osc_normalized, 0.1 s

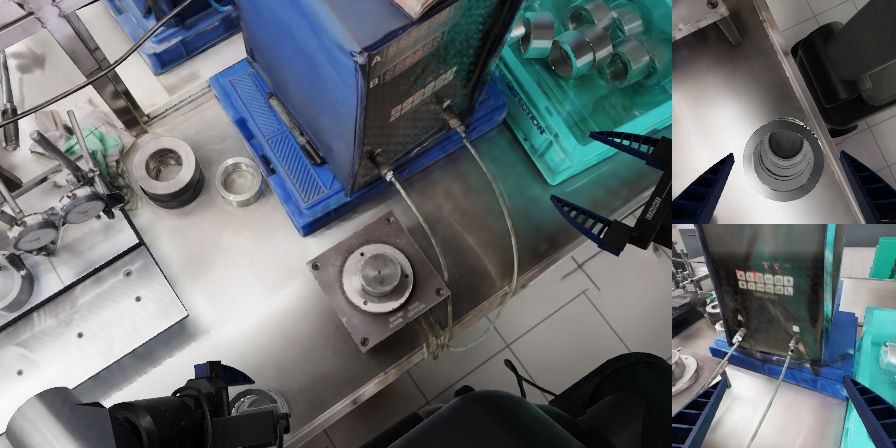R 236 -416 231, 89 36 -27, 37 -93 -3, 102. L 214 107 125, -18 -39 -90, -92 40 1, 93. Camera 182 -7 923, 23 -15 -96, -55 -83 0

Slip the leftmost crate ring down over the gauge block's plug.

[0.000, 0.000, 0.000, 0.000, 0.000, 0.000, -1.00, 0.014, 0.028, 0.066, 0.000, 0.000, 0.000, -0.84]
